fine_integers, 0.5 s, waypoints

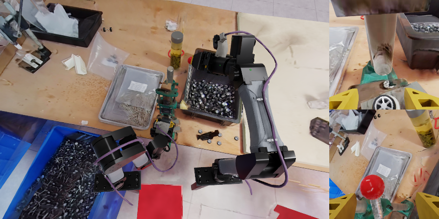R 378 -139 360, 67 54 -51, 23 -80 -56, 59. L 252 -3 85, 92 -32 -23, -33 -94 -1, 42. Camera -93 22 884, 46 -3 -89, -6 -100 0
37758,-13908,35972,-22847,240,-10019,5855,25174,-281,8510,22873,-4068,18057,4160

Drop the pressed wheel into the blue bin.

36355,-13860,36847,-22868,-169,-9944,5784,25158,-358,8574,22868,-4125,17953,4140
